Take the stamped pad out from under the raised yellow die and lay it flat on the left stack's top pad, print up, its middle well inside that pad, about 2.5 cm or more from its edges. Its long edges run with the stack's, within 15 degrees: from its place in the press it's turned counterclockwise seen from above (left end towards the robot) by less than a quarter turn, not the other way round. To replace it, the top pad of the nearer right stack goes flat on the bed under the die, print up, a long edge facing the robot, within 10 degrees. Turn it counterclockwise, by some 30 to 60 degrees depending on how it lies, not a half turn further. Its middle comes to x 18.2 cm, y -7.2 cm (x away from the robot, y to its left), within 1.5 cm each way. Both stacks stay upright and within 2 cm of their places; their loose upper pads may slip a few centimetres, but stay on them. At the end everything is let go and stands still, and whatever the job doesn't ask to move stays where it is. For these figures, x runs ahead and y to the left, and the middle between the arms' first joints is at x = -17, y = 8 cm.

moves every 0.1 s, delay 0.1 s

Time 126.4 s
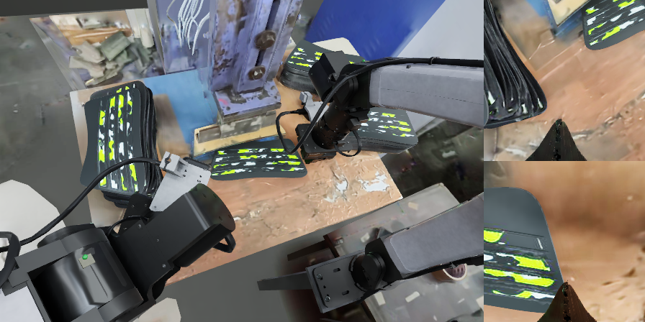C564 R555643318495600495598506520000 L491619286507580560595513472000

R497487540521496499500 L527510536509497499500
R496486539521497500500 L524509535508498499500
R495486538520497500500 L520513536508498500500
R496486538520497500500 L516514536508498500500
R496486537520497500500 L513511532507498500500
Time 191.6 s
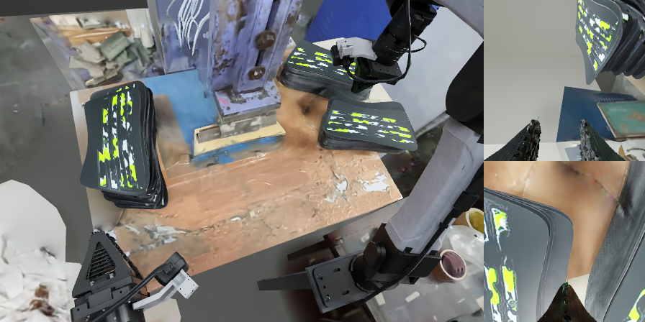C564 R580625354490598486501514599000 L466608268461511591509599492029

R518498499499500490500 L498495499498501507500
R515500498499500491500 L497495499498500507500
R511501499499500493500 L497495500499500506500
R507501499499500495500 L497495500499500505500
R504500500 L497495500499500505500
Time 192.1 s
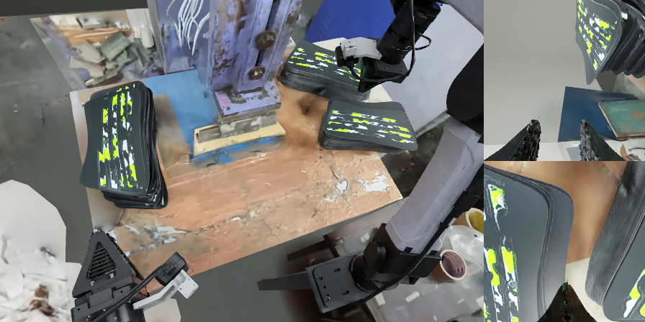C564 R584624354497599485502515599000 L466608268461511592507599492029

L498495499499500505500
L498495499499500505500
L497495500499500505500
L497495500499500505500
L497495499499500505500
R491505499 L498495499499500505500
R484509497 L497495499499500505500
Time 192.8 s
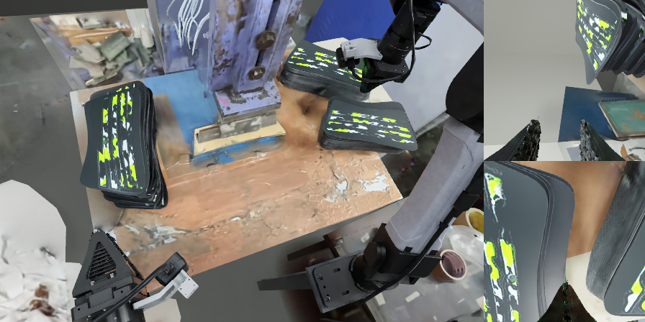C564 R585624354499599485502515599000 L466608268461511592507599492029

R481512496 L497495500499500505500
R479512497 L497495500499500505500
R484507501503500501500 L497495499499500505500
R490507504504500501500 L498495499499500505500
R494508504504501501500 L497495499499500505500
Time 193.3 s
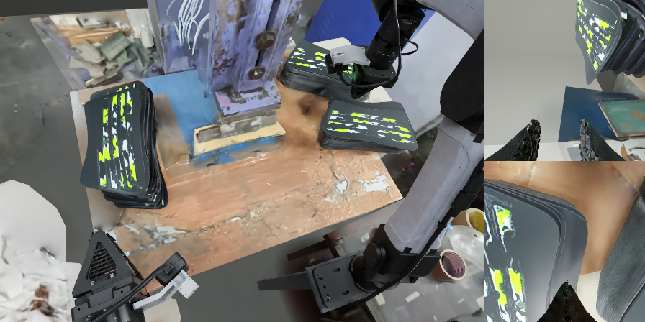C564 R580628352499598481503519598000 L466608268461511592507599492029

R494508504504500501500 L497495500499500505500
R494509504504500501500 L497495500499500505500
R494509504504500502500 L497495499499500505500
R494509503504499502500 L498495499499500505500
R494509504504499502500 L497496499499500505500
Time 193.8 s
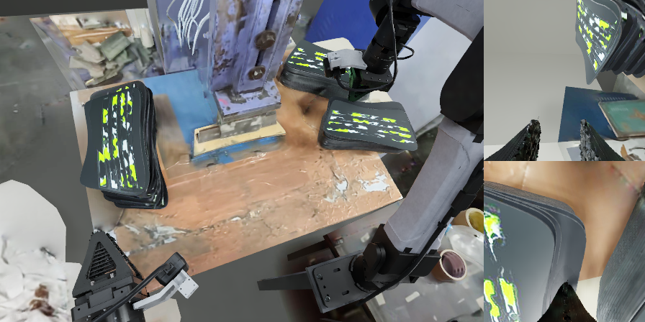C564 R580630352499598482503518598000 L466608268461511592507599492029

R494508503503499502500 L497495500499500506500
R494507503503499502500 L497495500499500506500
R493507503503499502500 L497495500499500506500
R494507503503499502500 L497495499499500506500
R494507503503499502500 L497495499499500506500
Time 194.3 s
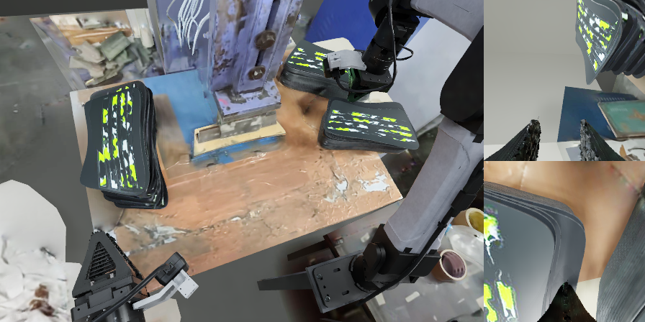C564 R580631352499598483503517598000 L466608268461511592508599492029

R494507503503499502500 L497495499498500507500
R494506503503499502500 L497495500498500507500
R494506503 L497495500498500507500
R494506503 L497495499498500507500
R494506503 L498495499498501507500
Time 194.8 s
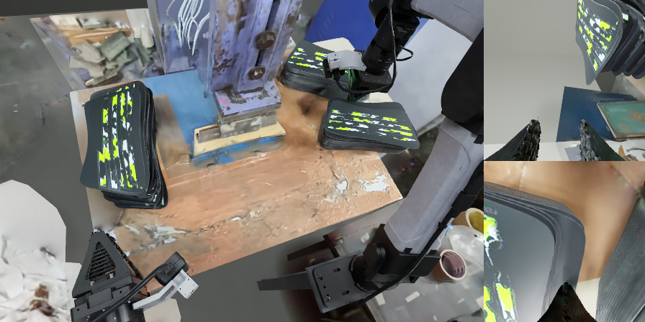C564 R580631352499599483503517599000 L466608268461511591509599492029

R494506503 L498495499498500507500
R494506503 L497496500498500506500
R494506503 L497495500499500506500
R494506503 L497495500499500505500
R495502502 L498495499499500505500
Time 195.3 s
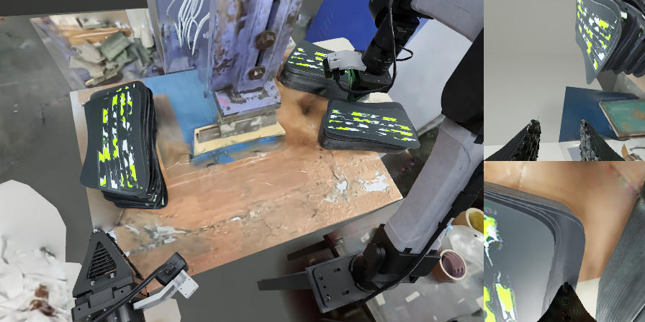C564 R580631352499599483503517599000 L466608268461511592507599491029

R497498501 L498495499499500505500
R497496500 L497495499499500505500
R497494498 L497495500499500505500
R497494498 L497495500499500505500
R497494498 L497496499499500505500
R497495499 L498496499499500505500
R496495499 L497495499499500505500
R496495499 L497495500499500505500
R497495499 L497495500499500505500
R497495499 L497496500499500505500
R497495499 L498495499499500505500
R497496500 L498496499499500505500
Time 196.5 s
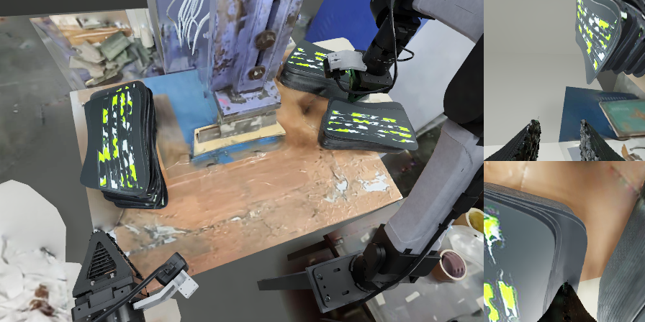C564 R580630352499599484503516599000 L466608268461511592507599491029

R498497501 L497495499499500505500
R499497501 L497495500499500505500
R500497501 L497496500499500505500
R500497501 L497496499499500505500
R501498502 L498496499499500505500
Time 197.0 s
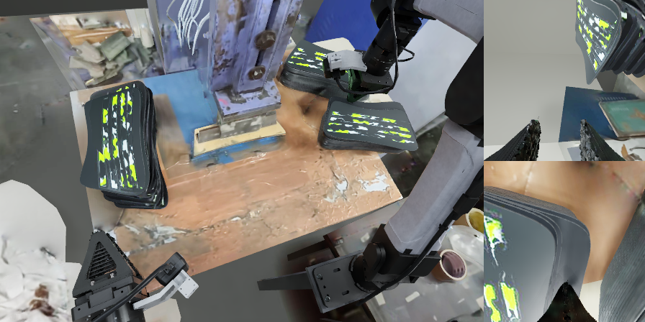C564 R579630351497599485502515599000 L466608268461511592507599491029

R501499502 L497495499499500505500
L497495500499500505500
L497495500499500505500
L497496500499500505500
R500498501 L498496499499500505500
R500498501 L498496499499500505500
R500498501 L497495499499500506500
R501498501 L497495500499500506500
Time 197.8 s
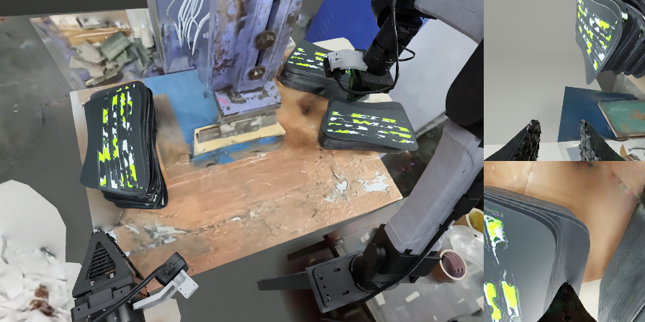C564 R579630351497599485502515599000 L466608268461511591508599492029

R501498501500500499514 L497495500499500506500
R500498501500500499509 L497495500499500506500
R501498501500500499505 L498495499498501506500
R501498501 L498495499498501507500
R500498501 L497496500498500507500
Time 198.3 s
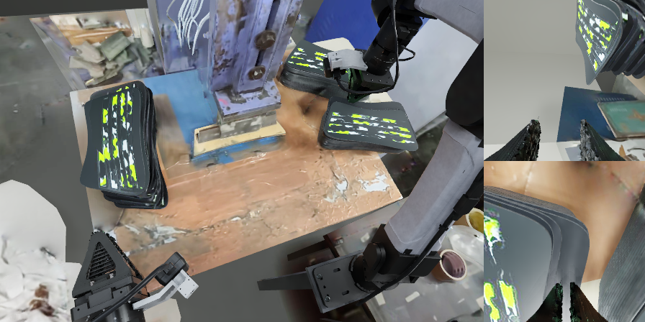C564 R579629352497599485502515599008 L466608268461511591508599492029

L497495500499500506500
L497495499499500506500
R500501498499500499508 L498495499499500506500
R501501498499500499508 L497495499499500506500
R501501498499501499505 L497495500499500506500
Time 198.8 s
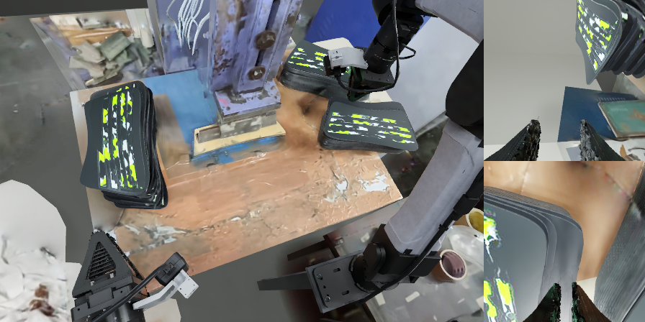C564 R579629352498599486502514599015 L466608268461511592508599492029

R501501498 L497495500499500506500
R501501498 L497495499499500506500
L498495499499500506500
R500501499499500500508 L497495500499500506500
R500501499499500500508 L497495500498500507500
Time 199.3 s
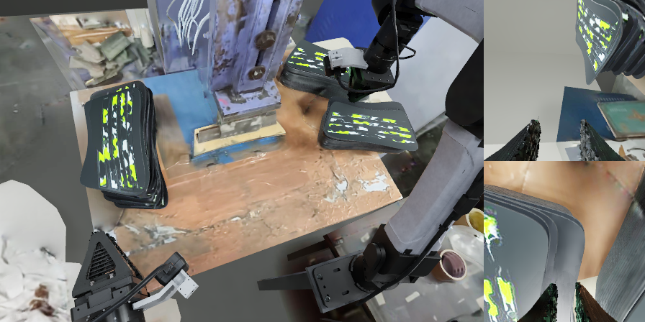C564 R579629352498599486502514599019 L466608268461511591509599492029

R500501499499500500505 L497495500498500507500
L498495499498501507500
L498495499498501507500
L497495499498500507500
L497495500499500506500
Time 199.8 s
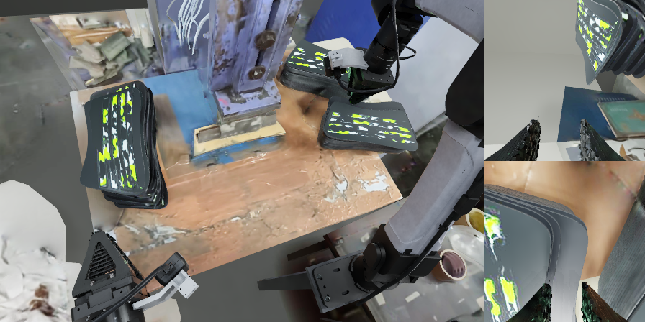C564 R579629352498599485502515599023 L466608268461511592508599492029

L497495500499500506500
L497495500499500506500
L498495499499500506500
L498495499499500506500
L497495499499500506500
L497495500499500506500
L497495500499500506500
L497495500499500506500
L497495499499500506500
L497495499499500506500
L497495499499500506500
L497495499498500507500
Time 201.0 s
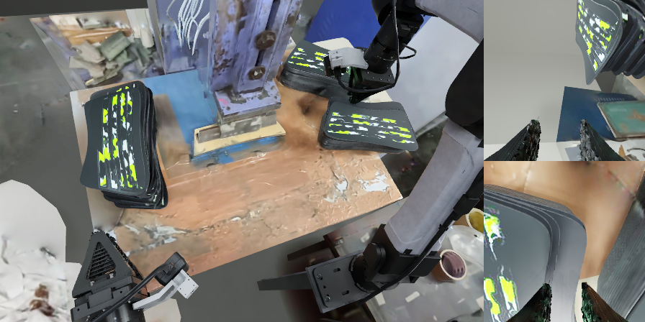C564 R579629352498599485502515599023 L466608268461511591509599492029

L497495500498500507500
L497495500498500507500
L497495499498500507500
R500502500 L498495499498501507500
R500502500500500500507 L497495499498500507500
R500502500500500500507 L497495500498500506500
L497495500499500506500
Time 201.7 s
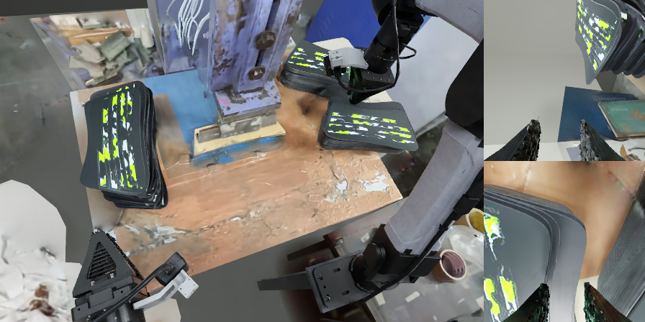C564 R579629352498599485502515599029 L466608268461510591507599492029

L497495499499500505500
L498495499499500504500
L497495500499500504500
R500502500500500500508 L497495500499500504500
R500501500500500500508 L497495500499500504500
L498495499499500504500
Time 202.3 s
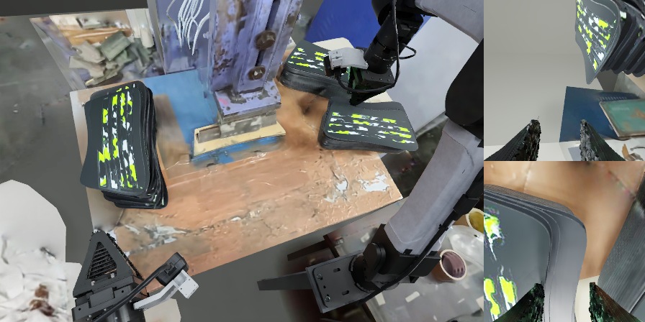C564 R579629352498599485502515599036 L466608268461510591506599491029

L498495499499500504500
L497495499499500504500
L497495500499500504500
L497495500500500504500
L497495499500500504500
L498495499500500504500
L497495499499500504500
L497495500499500505500
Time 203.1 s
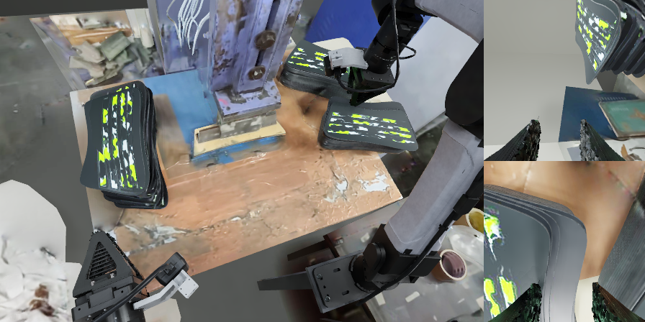C564 R579629352498599485502515599037 L466608268461510591507599492029

L497495500499500505500
L497495499499500505500
L498495499499500505500
L497495499499500505500
L497495500499500506500
L497495500499500506500
L497495499499500506500
L497495499499500506500
R500498500502500500500 L497495500499500506500
R500496500504500500500 L497495500498500507500
R500495500506500500473 L497495499498500507500
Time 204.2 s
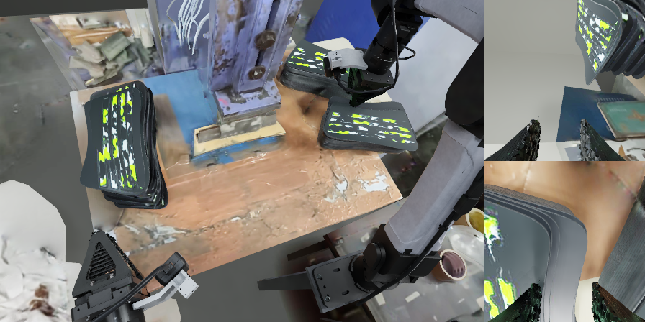C564 R579630352498599485502515599037 L466608268461511591509599492029

R500492501509500500473 L497495499498501507500
R500493505510500500475 L497495499498500507500
R500494512510500500489 L497495500498500507500
R500497513508500500500 L497495500498500506500
R500498511507500500500 L497495499499500506500
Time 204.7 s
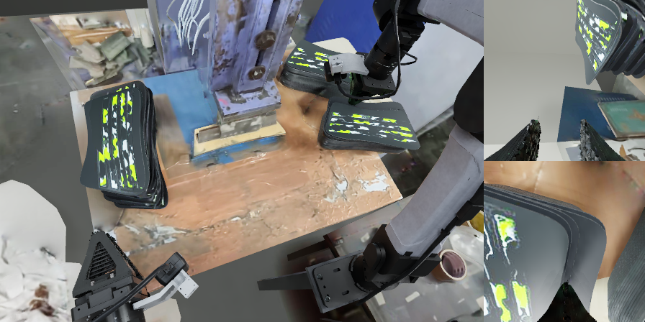C564 R579629349499599487502513599000 L466608268461511591507599492029

R500499511507500500500 L498495499499500505500
R500500510506500500500 L497495499499500505500
R500500510506500500500 L497495500499500505500
R500500510506500500500 L497495500499500505500
R500500510506500500500 L497495500499500505500
R500500510506500500500 L498496499499500505500
R500500510506500500500 L498496499499500505500
R500500510506500500500 L497495499499500505500
R500499510506500500500 L497495500499500505500
R500500510506500500500 L497495500499500505500
R500500510506500500500 L497495499499500505500
R500499510506500500500 L498496499499500505500
R500499510506500500500 L497495499499500505500
R500500510506500500500 L497495500499500505500
R500500510506500500500 L497495500499500505500
R500497510506500500500 L497496500499500505500
R500494510506500500500 L498496499499500506500
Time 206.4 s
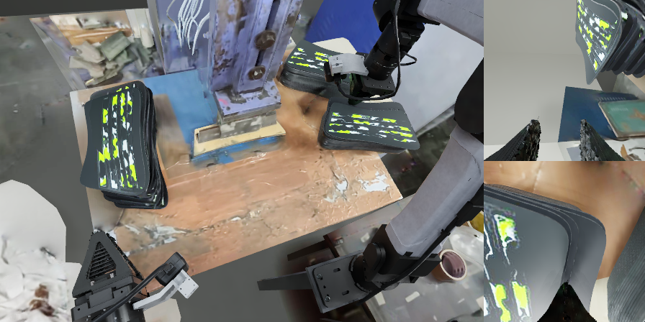C564 R579629349499599487502513599000 L466608268461511592508599492029

R500492512505500500500 L498496499499500505500
R500491514506500500500 L497496499499500506500
R500492517506500500500 L497496500499500506500
R501493519506500500500 L497496500499500506500
R500495517506500500500 L497496499498500507500
R500497513505500500500 L498496499498501507500
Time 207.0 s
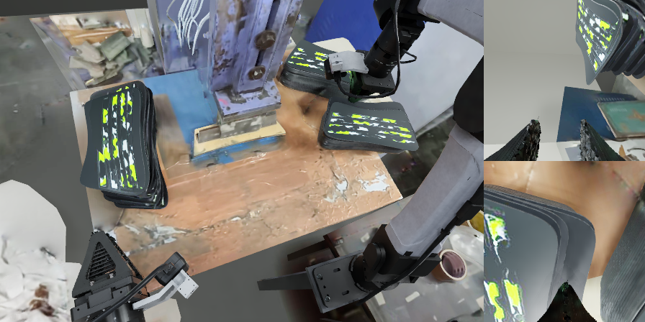C564 R579629351499599489502511599000 L466608268461511591508599492029

R500497510504500500500 L497496500498500507500
R500499508503500500500 L497496500498500507500
R500499507 L497496500499500506500
R500498506 L498496499499501506500
R500497505 L498496499499500506500
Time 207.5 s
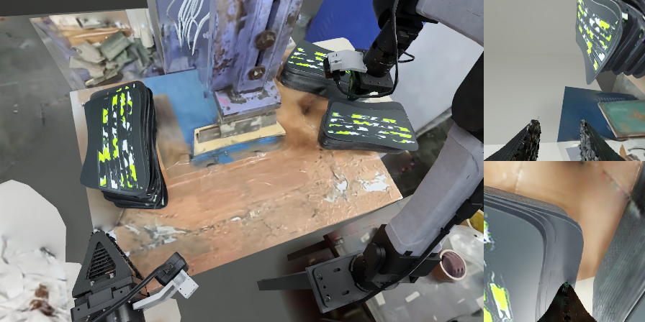C564 R579630352499600491502509600000 L466608268461511592508599492029

R500497505 L497496499499500506500
R500497504 L497496500499500506500
R500497504 L497496500499500506500
R500497504 L497496499499500506500
R500497503 L498495499499500506500
R500497503 L497495500499500506500
R500497503 L497495500498500507500
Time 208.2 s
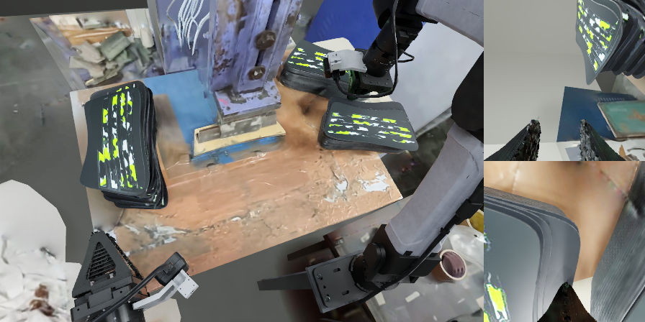C564 R580630353499600491502509600000 L466608268461511591509599492029

R500497503 L497495499498500507500
R500497503 L498495499498501507500
R500497502 L497495499498500507500
R500498501 L497496500498500507500
L497495500499500506500
L497495499499500506500
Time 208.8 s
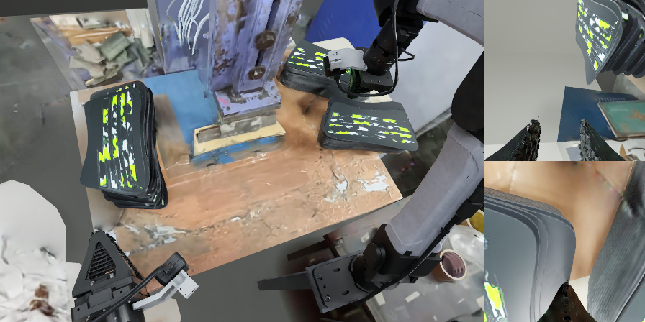C564 R580629353499600492502508600000 L466608268461511592508599492029

R500499500501500500514 L498495499499500506500
R500499500500500500510 L497495500499500506500
R500500500500500500506 L497495500499500506500
L497495499499500505500
L498495499499500506500
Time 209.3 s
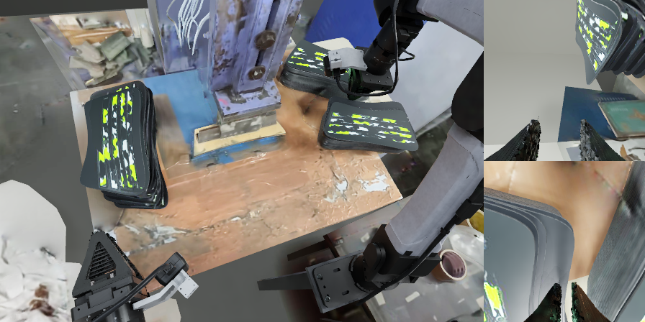C564 R580629354499600492502508600010 L466608268461511591508599492029

L497495500499500506500
L497495500499500506500
R500499499500500500508 L497494499499500505500
R500499499500500500508 L497494499499500505500
R500500500500500500505 L497494499499500506500
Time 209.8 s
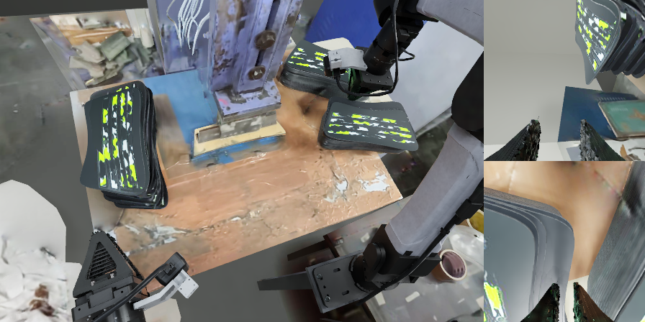C564 R580629354499600492502508600017 L466609268461510591508599492029

R500500499 L497494500499500506500
L497494500498500506500
L497494499498500507500
R500500499500500500506 L498494499498501507500
R500500499500500500506 L497494499498500506500
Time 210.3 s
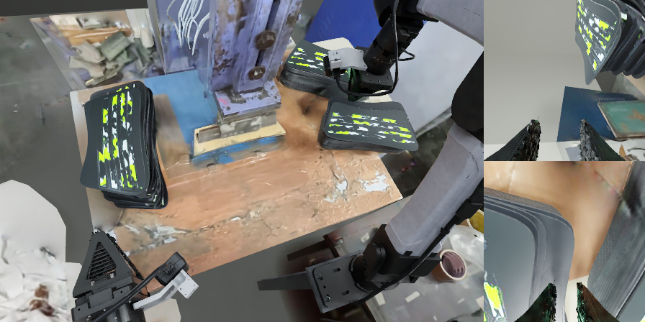C564 R580629354499600492502508600019 L466609268461510591508599492029

L497494500498500506500
L497494500499500506500
L497494499499500505500
L497494499499500505500
L497494500499500505500
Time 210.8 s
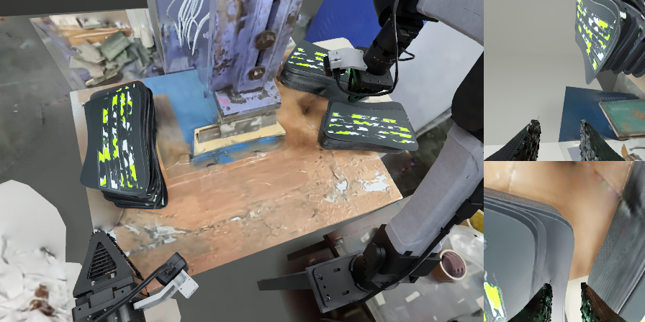C564 R580629354499600493502508600022 L466609268461510591507599492029

L497494500499500505500
L497494499499500505500
L498494499499500505500
L497494499499500505500
R500500499500500500508 L497494499499500505500
R500499500500500500508 L497495500499500505500
R500499500500500500505 L497495500499500505500
L497495500499500505500
L498495499499500505500
L497495499499500505500
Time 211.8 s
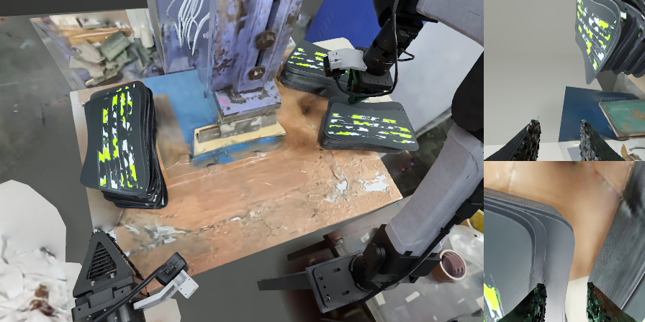C564 R580630354499600492502508600030 L466608268461511591507599492029

L497495500499500505500
L497495500499500505500
L497495499499500505500
L498495499499500505500
L498496499499500505500
L497496500499500506500
L497496500499500506500
L497496500499500506500
L498496499499500506500
L498495499499500506500
L497495499498500507500
L497495500498500507500
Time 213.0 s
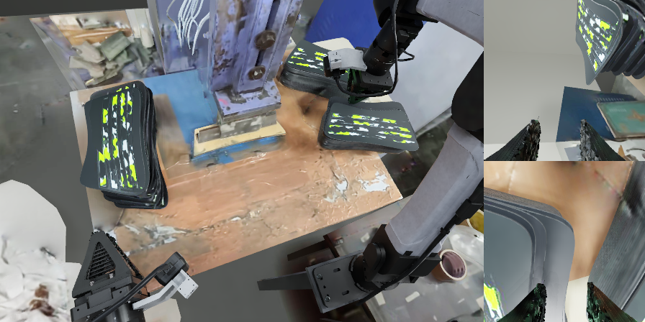C564 R580630354499600492502508600030 L466608268461511591509599492029

L497495500498500507500
L497495500498500507500
L498495499498501507500
L498495499498501507500
L497495499499500506500
L497496500499500505500
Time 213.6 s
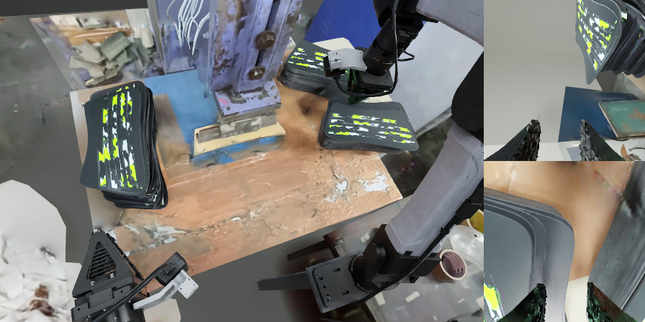C564 R580630354499600492502508600030 L466608268461511591507599492029

L497495500499500505500
R500498500 L497495500499500505500
R500497500 L498496499499500505500
R500498500 L498496499499500505500
L497496499499500505500
R500499501501500500507 L497495500499500505500
R500499501501500500507 L497496500499500505500
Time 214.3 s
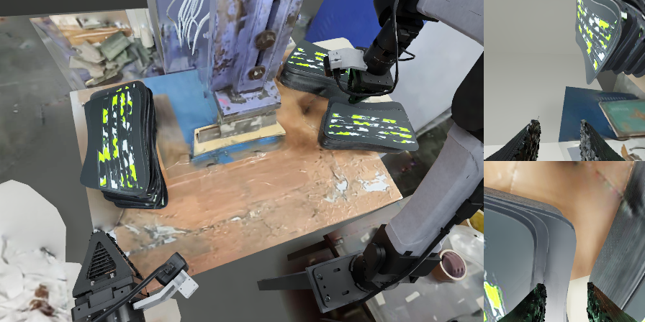C564 R580629353499600492502508600033 L466608268461511592507599491029

L497496499499500505500
L498496499499500505500
L497495499499500505500
L497495500499500505500
R500499501501500500505 L497495500499500505500
R500499501500500500505 L497496500499500505500
R500500500 L498496499499500505500
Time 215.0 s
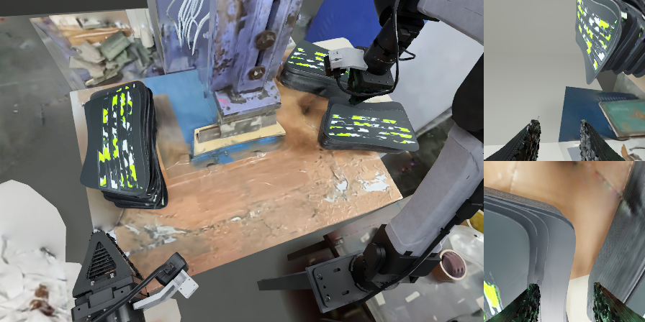C564 R580629353499600493502508600040 L466608268461511592507599491029

L498496499499500505500
L497495499499500505500
L497495500499500505500
L497496500499500505500
L497496500499500505500
L498496499499500505500
L498496499499500505500
L497495499499500505500
L497495500499500506500
L497495500499500506500
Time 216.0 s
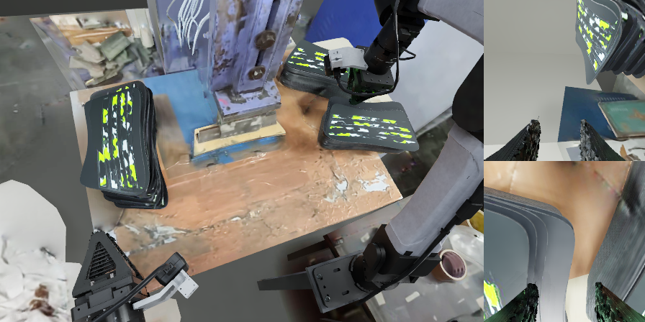C564 R580629354499600493502507600041 L466608268461511591508599492029

L497495499499500506500
L498495499499500506500
L497495499498500506500
L497495500498500507500
L497496500498500507500
L497495500498500507500
R500502500 L498495499498501507500
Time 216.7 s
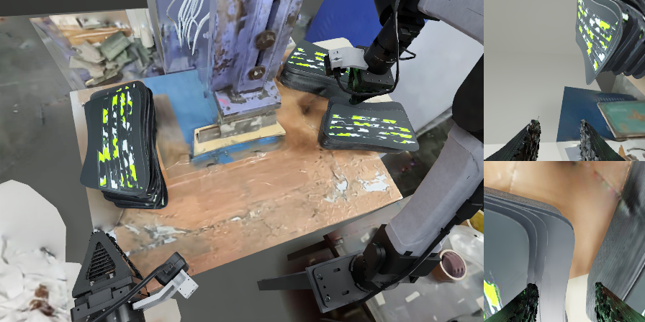C564 R580629354499600493502507600041 L466608268461511591508599492029

L498495499498501506500
R500502500500500500506 L497496499499500506500
R500502500500500500506 L497496500499500505500
L497495500499500504500
L497496499499500504500
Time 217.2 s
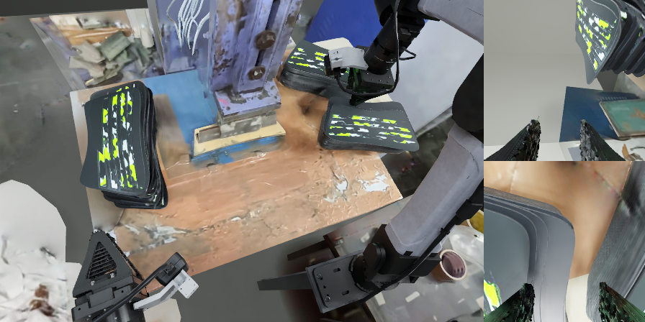C564 R580629354499600493502507600046 L466608268461511592506599491029

L498496499499500504500
L498496499500500504500
R500502500500500500506 L497496500500500504500
R500502500500500500506 L497495500499500504500
L497496499499500505500
L498496499499500505500
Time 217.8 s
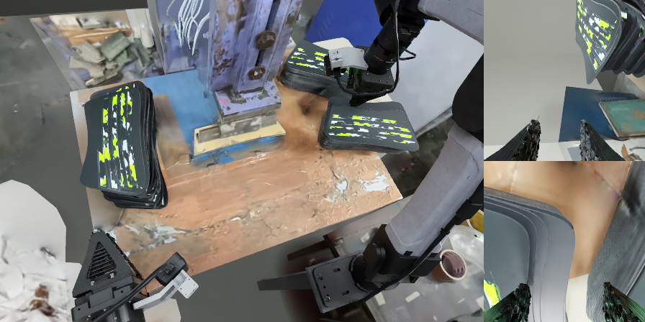C564 R580629354499600493502507600051 L466608268461511592507599491029

L497496500499500505500
L497496500499500505500
R500502500500500500505 L497496500499500505500
R500502500500500500505 L498496499499500505500
L498496499499500505500
L497496499499500505500
L497496500499500505500
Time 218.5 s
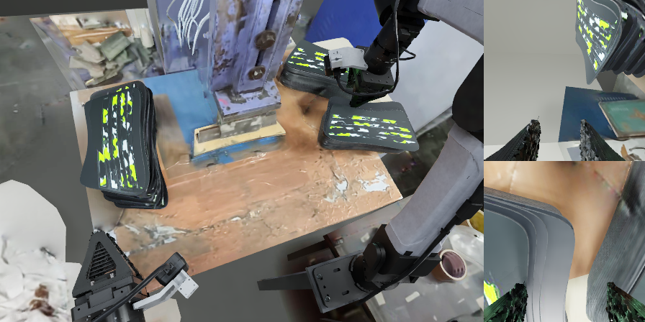C564 R580629354499600493502507600055 L466608268461511592507599492029

L497496500499500505500
R500500500500500500506 L497496500499500505500
R500500500500500501506 L498496499499500505500
L498496499499500505500
L498496499499500505500
L497496500499500506500
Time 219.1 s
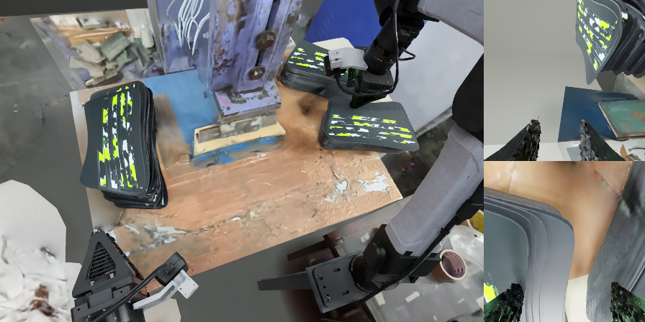C564 R580629354499600493502507600061 L466608268461511591508599492029

L497496500499500506500
L497496500499500506500
L498496499499500506500
L498496499499500506500
L497495499498500507500
L497495500498500507500
